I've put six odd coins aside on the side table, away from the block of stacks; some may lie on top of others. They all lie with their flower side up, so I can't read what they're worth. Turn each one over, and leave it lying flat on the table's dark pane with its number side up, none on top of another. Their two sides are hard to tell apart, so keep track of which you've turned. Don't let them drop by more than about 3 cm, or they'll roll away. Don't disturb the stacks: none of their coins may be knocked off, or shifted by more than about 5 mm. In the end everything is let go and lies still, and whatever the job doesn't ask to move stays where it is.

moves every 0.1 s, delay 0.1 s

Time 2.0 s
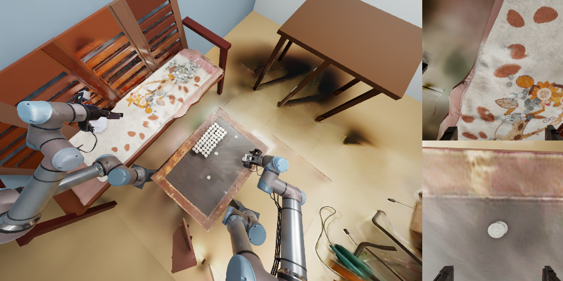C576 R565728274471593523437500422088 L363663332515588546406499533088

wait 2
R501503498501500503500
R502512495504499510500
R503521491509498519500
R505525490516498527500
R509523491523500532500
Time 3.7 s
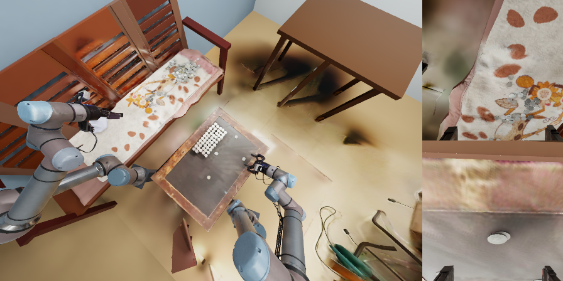C576 R569735272440564548437500422088 L363663332515588546406499533088

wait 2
R498504501501500501460
R496507503501500501460
R496509503502500502460
R494510505
R494510505502500502468
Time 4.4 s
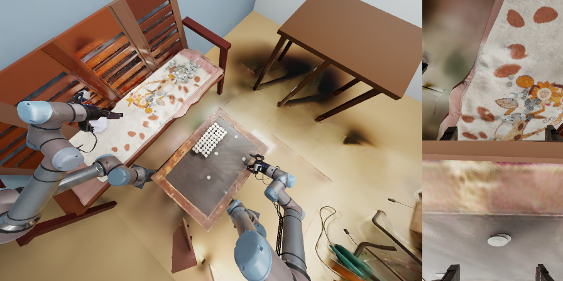C576 R568736272440563548437500422070 L363663332515588546406499533088

R493510505502500502482
R493509505
R495507504
R495507503
R496507503501500502500
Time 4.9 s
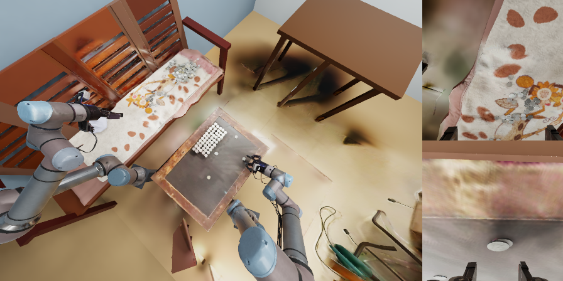C576 R566739274439561550437500422046 L363663332515588546406499533088

R497507503
R497507502
R497506502
R497506502501500501500
R498504501
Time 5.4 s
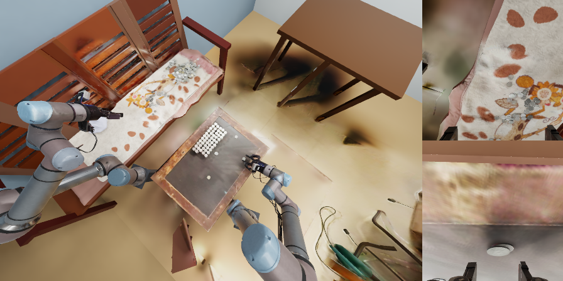C576 R566742274438560550437499422046 L363663332515588546406499533088

R498504501
R498504501501500501500
R499504501
R499504501
R499504501
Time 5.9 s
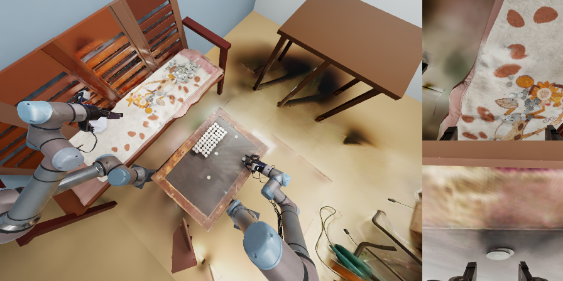C576 R565743274437559550437499422046 L363663332515588546406499533088

R499504501501500501500
R499503501
R499503501
R499503501
R499503501501500501500
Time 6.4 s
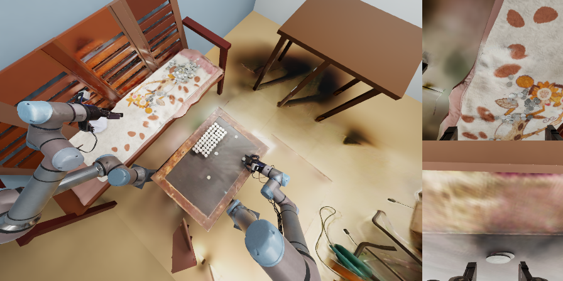C576 R565744275437558551437499422046 L363663332515588546406499533088

R500503501
R500503500
R500503500
R500502500
hold
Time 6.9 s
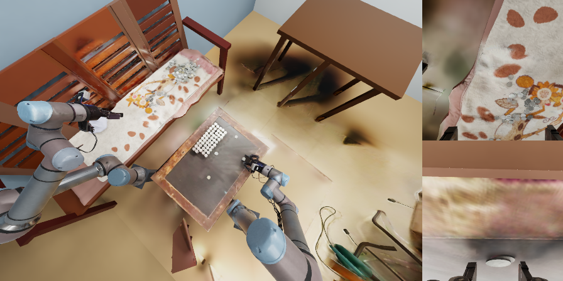C576 R565745275436558551437499422046 L363663332515588546406499533088

hold
hold
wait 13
R500500500501500500468
R500500500501500500468
R500500500501500500468
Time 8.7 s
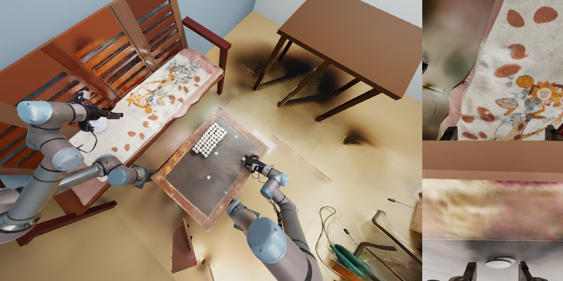C576 R565745275436557551437499422046 L363663332515588546406499533088

hold
R500500500500500500479
R500501500500500500489
R500494500500500500489
R500488500500500500489
R500484500
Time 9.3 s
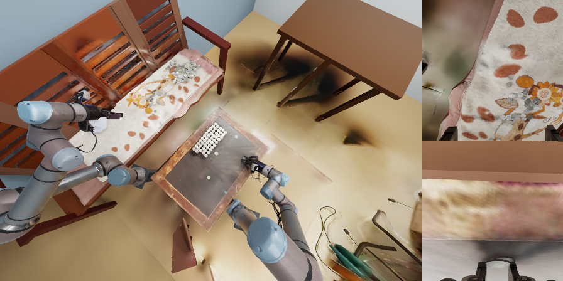C576 R565745275436557552437500422025 L363663332515588546406499533088

R501486501
R501490501
R501494501
R500496500
R500498500
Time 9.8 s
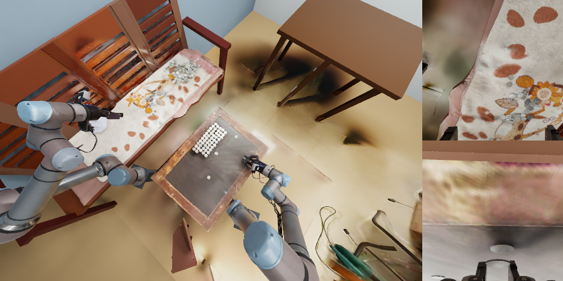C576 R565742275436557552437500422025 L363663332515588546406499533088

hold
hold
hold
R499500500494500493490
R498499500489500487490
R496499499484500481490
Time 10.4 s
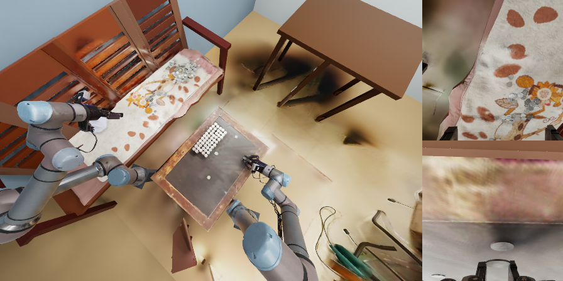C576 R565741275437559551437500422025 L363663332515588546406499533088

R495498499481500477490
R494499498479500474490
R493499497479500473490
R491499496478500473490
R490499495479501472490
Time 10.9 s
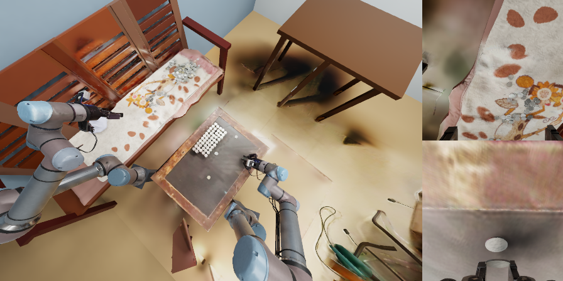C576 R563741274453580537438499422025 L363663332515588546406499533088

R488500493478501472490
R487501492479501472490
R487502492478500472490
R487503491478500473490
R487503491478500473490
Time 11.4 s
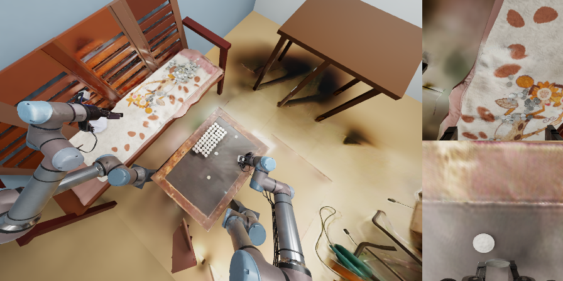C576 R559741272479596516437499422025 L363663332515588546406499533088

R487503491478500473490
R487503491478500472490
R487503491478500472490
R488504491478500472490
R488504491478499472490
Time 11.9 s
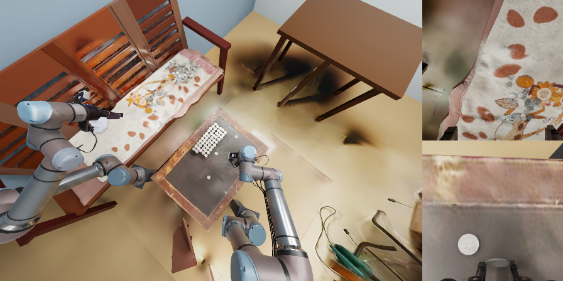C576 R555742269507599493437499423025 L363663332515588546406499533088

R490504492478499472490
R491504493478499472490
R493505494478499472490
R495506495478500473490
R497506496478500473490
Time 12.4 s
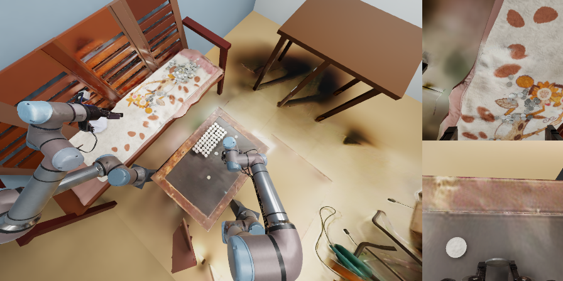C576 R553743267535589471437499423025 L363663332515588546406499533088

R499506496478500473490
R500505497480499475490
R501504498482499478490
R501503499487499483490
R500503500490499488490
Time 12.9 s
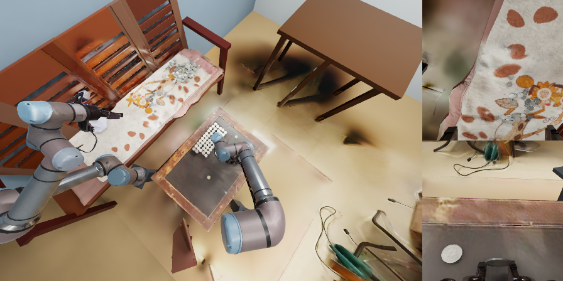C576 R552745265556569454437500423025 L363663332515588546406499533088

R500502500494500492521
R500502500496500495521
R500502500498500497521
R500502500499500499521
R496499503502500502515
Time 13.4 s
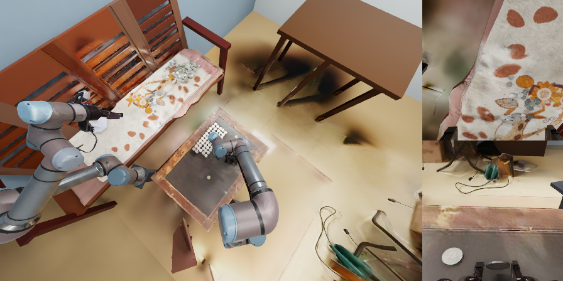C576 R553745265562560450437500423037 L363663332515588546406499533088

R492495506504500506500
R488492509507500508500
R486489511508500510500
R489491509507500508500
R492494506505500506500
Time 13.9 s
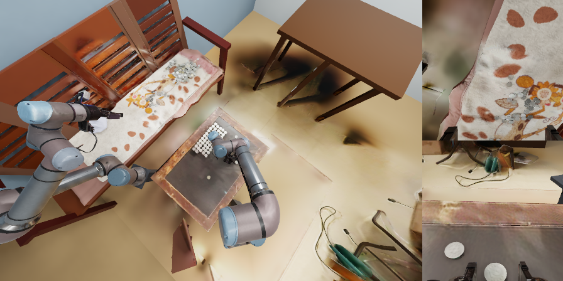C576 R550744267558566452437500423045 L363663332515588546406499533088

R496496503503500504500
R498498501
hold
hold
hold
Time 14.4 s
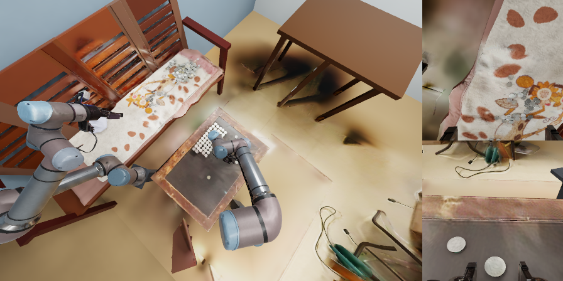C576 R549742269556569454437500423045 L363663332515588546406499533088

hold
R504501500505500506500
R507503501510500512500
R512504503515500518500
R516505504518500521500
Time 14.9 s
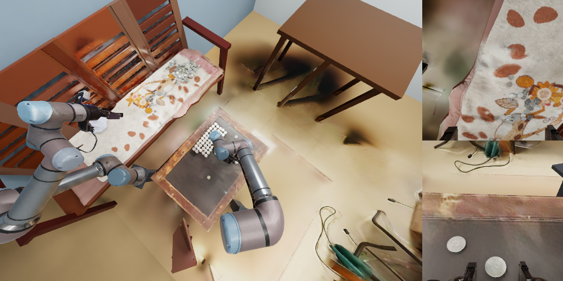C576 R549743268552574457437500423045 L363663332515588546406499533088

R514504504515499518500
R515504504516499519500
R514504504517499520500
R515504504519500523500
R515504504520500524500
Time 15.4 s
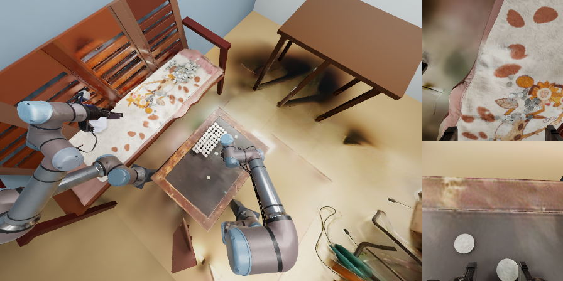C576 R554744270535589471437500422045 L363663332515588546406499533088

R515504504521500525500
R514503504522500526500
R514502504522500526500
R513501505522500526500
R512500505522500526500
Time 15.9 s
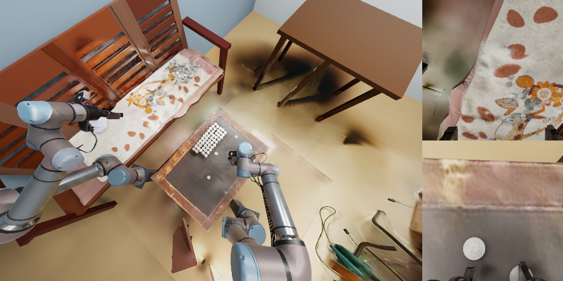C576 R558745271509599492437499422045 L363663332515588546406499533088

R511499504522500526500
R509498503517500520500
R508498503517500520500
R508497503517500519500
R506498503514500516500
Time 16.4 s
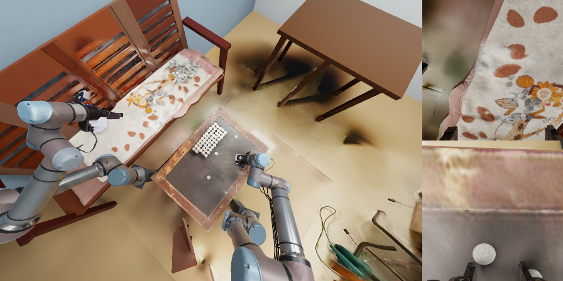C576 R561745272484598512437499422045 L363663332515588546406499533088

R506498503515500517500
R506498503515500518500
R505498502513500516500
R505498502514500518500
R505497502515500519500
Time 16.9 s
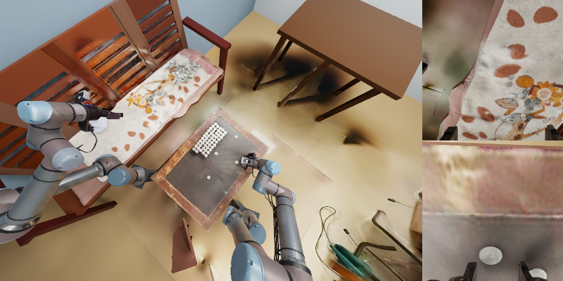C576 R563744273465589528437500422045 L363663332515588546406499533088

R504498502513500516500
R504498502515500518500
R503499502516500519500
R502500501513500517500
R502501501513501517500
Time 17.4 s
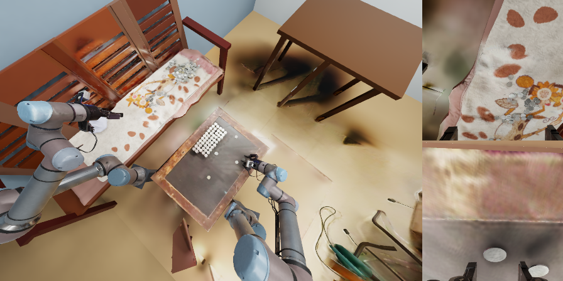C576 R564743273449576541438500422045 L363663332515588546406499533088

R502501501513501517500
R501502501512501515500
R501503501511500514500
R501503501508500510500
R500503500505500508500
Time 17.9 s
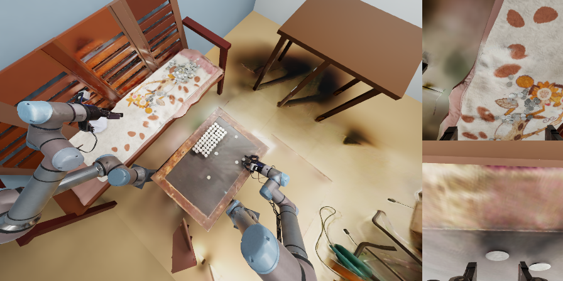C576 R564744273439563549437500422045 L363663332515588546406499533088

R500504500503500505500
R500504500501500503500
R500504500
R500504500
R500504500
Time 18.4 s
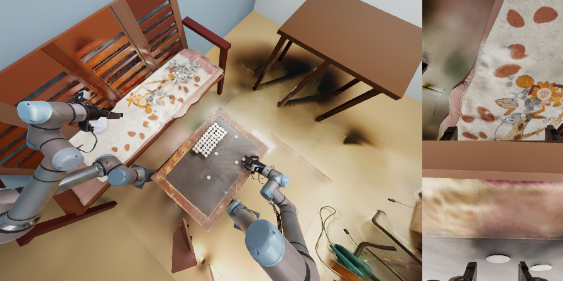C576 R565744274436558551437500422045 L363663332515588546406499533088

R500504500
R500504500
R500504500
R500503500
R500503500
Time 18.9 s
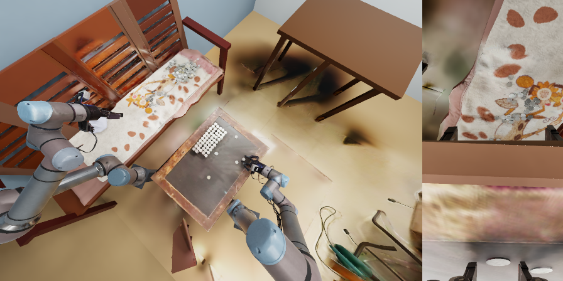C576 R565745274436557551437500422045 L363663332515588546406499533088

R500502500
R500502500
hold
hold
hold
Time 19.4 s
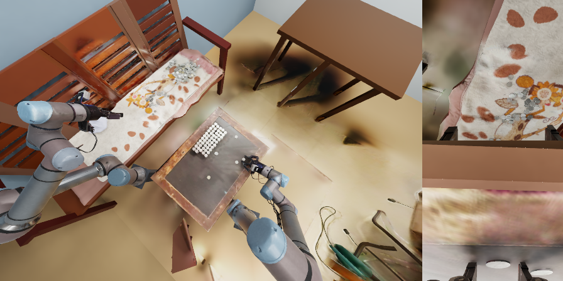C576 R565746273436557551437500422045 L363663332515588546406499533088

hold
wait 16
R500500500500500500469
R500500500500500500469
R500500500500500500469
hold
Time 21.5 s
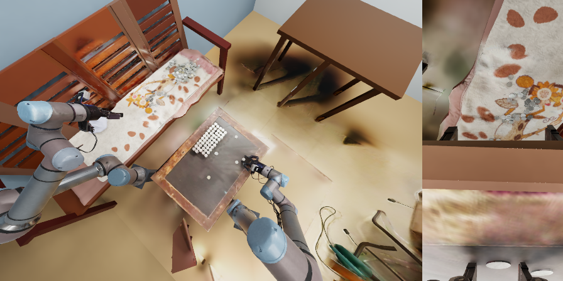C576 R565746274436557551437500422040 L363663332515588546406499533088

R500500500500500500479
R500500500500500500490
R500494500500500500490
R500488500500500500490
R500485500
R500487500
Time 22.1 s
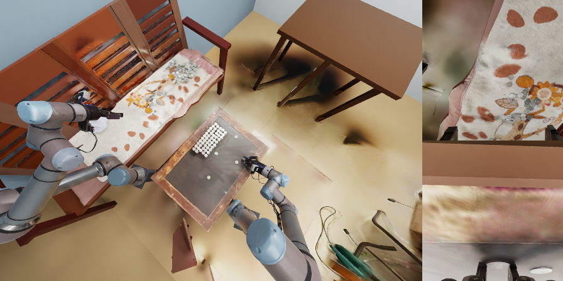C576 R564745273436557551437499422024 L363663332515588546406499533088

R500490500
R500494500
R500497500
R501498501
hold
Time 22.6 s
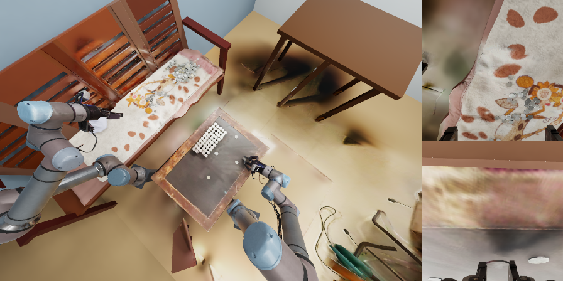C576 R564742273436557551437499422024 L363663332515588546406499533088

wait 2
R500499501495500493490
R499498501490500487490
R498497502485500481490
R498497502481501477490
R498497503479501474490
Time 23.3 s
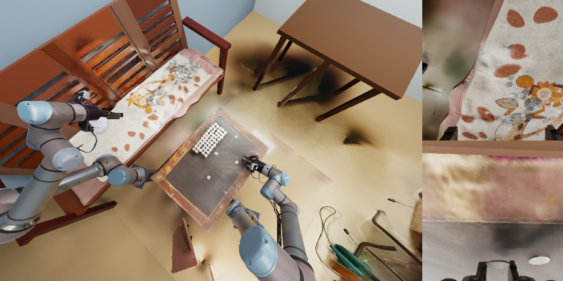C576 R564742274441566546438499422024 L363663332515588546406499533088

R498497504479501473490
R498497505479501473490
R498498505479501473490
R498499505479500473490
R497501505478500472490
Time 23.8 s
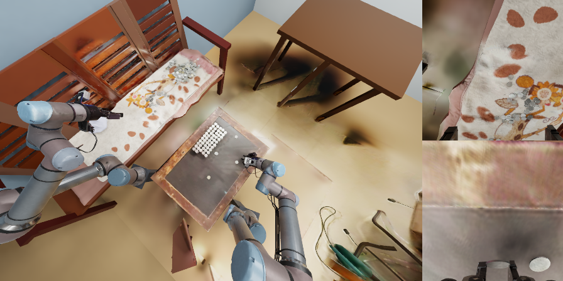C576 R563741275463588529437499422024 L363663332515588546406499533088

R497502506478500472490
R497503506478500472490
R497503506478500472490
R497503505478500472490
R498503505478500473490
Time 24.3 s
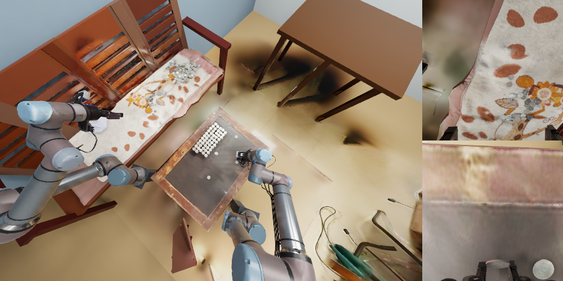C576 R562742276490599507437499422024 L363663332515588546406499533088

R498503504478500473490
R498504504478500473490
R499504504478500472490
R499504503478500472490
R499504503478500472490
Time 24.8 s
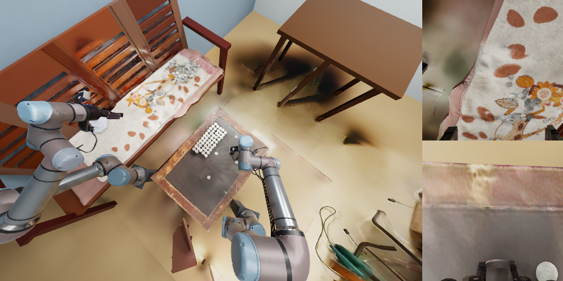C576 R562743277518597484437499422024 L363663332515588546406499533088

R500505502478500472490
R500506502478500472490
R501506501478500472490
R501506500478499473490
R502505499480499475490
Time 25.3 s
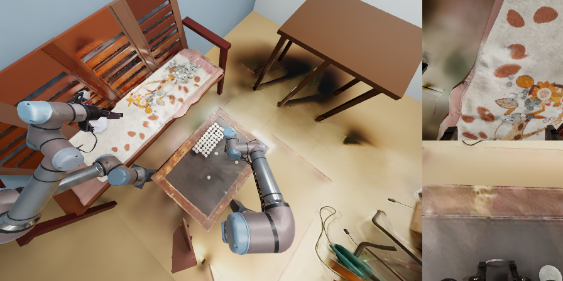C576 R562744278545581463437500423024 L363663332515588546406499533088

R502504499482499478490
R502503499486500483490
R501503500490500488490
R501502500494500492522
R500502500497500496522
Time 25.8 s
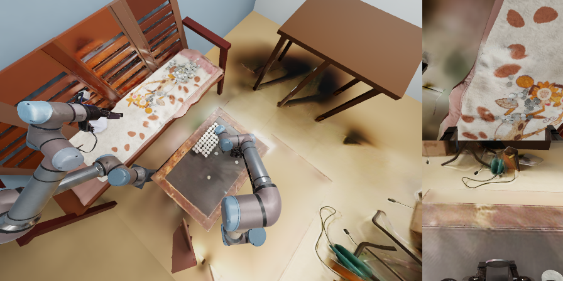C576 R562745278560563451437500422024 L363663332515588546406499533088

R500502500498500498522
R500502500499500499522
R496498503502500502515
R492495506505500505500
R488491509507500508500
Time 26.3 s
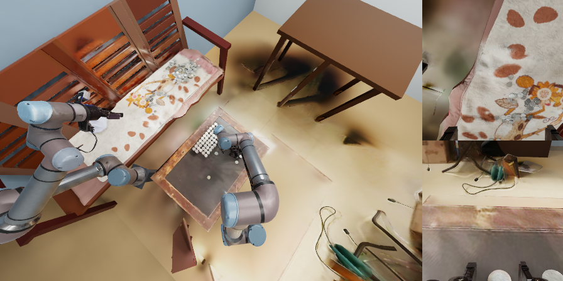C576 R562745278562560450437500422046 L363663332515588546406499533088

R486488511508500510500
R489491508507500509500
R493493505505500506500
R496496503503500504500
R499498501
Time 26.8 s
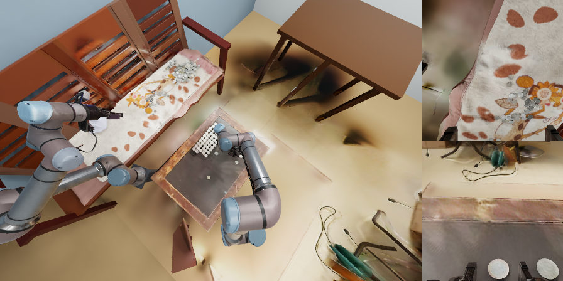C576 R559743281557568454437500422045 L363663332515588546406499533088

R499498500
R500499500
hold
hold
hold
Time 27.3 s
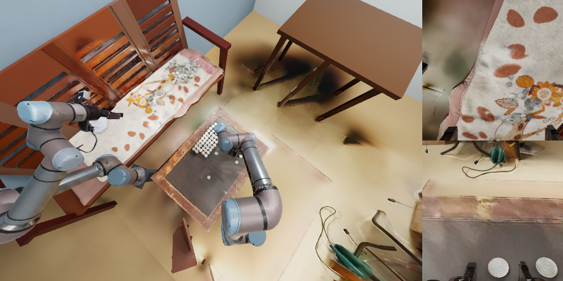C576 R559742281556569454437500422045 L363663332515588546406499533088

hold
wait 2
R499500504505500506500
R498499507510500512500
R497499513514500517500
R497499518516500520500
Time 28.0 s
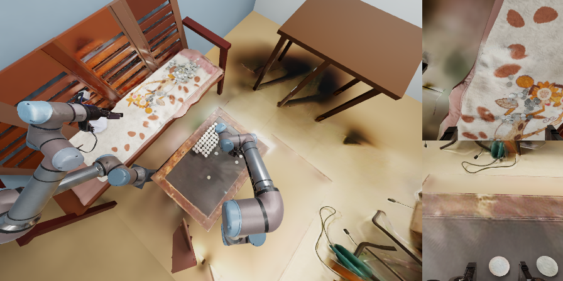C576 R558742281553573457437500423045 L363663332515588546406499533088

R497499517514500517500
R497499520514499516500
R497499521513499515500
R496499523513500516500
R496500524513500516500
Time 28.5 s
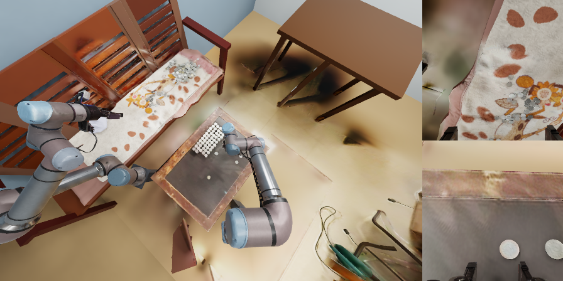C576 R558742287538587469437500422045 L363663332515588546406499533088

R496500525513500515500
R496500526512500515500
R497500523511500513500
R497500523510500512500
R497501523510500512500
